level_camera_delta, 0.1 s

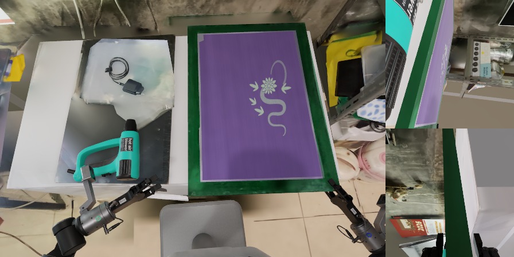R 454 826 79, -53 2 85, 1 100 -2, 39. L -111 726 73, 85 10 53, 2 -99 15, 70. Camera 854, 0 95 32, 100 0 0

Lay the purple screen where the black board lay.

R500497501501500500531 L500500500500500500501
